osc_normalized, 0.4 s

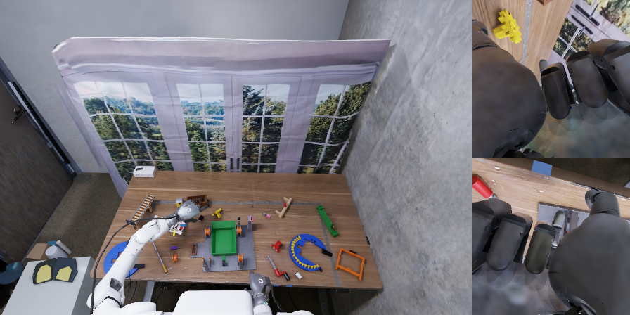R 258 -95 68, 14 12 -98, -88 48 -6, 37, tips -74 -138 227, -72 -184 229, -35 -148 128, -15 -150 123, 1 -156 117. L 609 167 127, 58 -12 -81, 60 -60 52, 80, tips -67 126 221, -69 220 221, -27 155 120, -5 155 118, 13 161 109. Camera -129 -55 1312, 70 1 -71, 1 -100 -1

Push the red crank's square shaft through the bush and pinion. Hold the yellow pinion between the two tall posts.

[0.098, -0.245, -0.012, 0.117, -0.046, -0.260, 0.17, 0.000, 0.000, 0.000, 0.000, 0.000, 0.000, 0.000, 0.000, 0.000, 0.000, 0.000, 0.000, 0.000, 0.000, 0.000, 0.150, -0.238, -0.149, 0.220, -0.142, -0.155, -0.73, 0.000, 0.000, 0.000, 0.000, 0.000, 0.000, 0.000, 0.000, 0.000, 0.000, 0.000, 0.000, 0.000, 0.000, 0.000]
